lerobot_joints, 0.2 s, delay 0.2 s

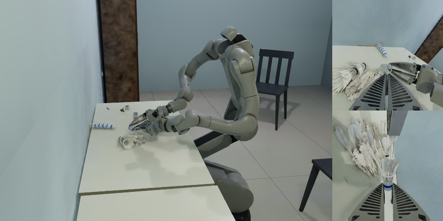R joints -32 -48 -92 -127 -1 -65 -31, 559 -57 39, 91 21 -36, 38 -8 92, 20. L joints 83 20 -6 -119 -26 49 -42, 502 59 83, 55 -76 -35, -64 -65 41, 2. Camera 543 1784 816, -10 -93 -34, -99 10 0
{"right_j1.pos": -32.0, "right_j2.pos": -48.4, "right_j3.pos": -92.5, "right_j4.pos": -126.6, "right_j5.pos": -1.1, "right_j6.pos": -65.4, "right_j7.pos": -31.0, "right_grip.pos": 17, "left_j1.pos": 82.9, "left_j2.pos": 20.2, "left_j3.pos": -5.6, "left_j4.pos": -119.0, "left_j5.pos": -25.7, "left_j6.pos": 48.8, "left_j7.pos": -41.8, "left_grip.pos": 2}

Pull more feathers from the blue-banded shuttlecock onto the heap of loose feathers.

{"right_j1.pos": -10.4, "right_j2.pos": -54.6, "right_j3.pos": -101.8, "right_j4.pos": -132.9, "right_j5.pos": -3.7, "right_j6.pos": -63.2, "right_j7.pos": -1.6, "right_grip.pos": 0, "left_j1.pos": 82.3, "left_j2.pos": 23.4, "left_j3.pos": -0.9, "left_j4.pos": -107.1, "left_j5.pos": -18.4, "left_j6.pos": 27.2, "left_j7.pos": -46.8, "left_grip.pos": 1}
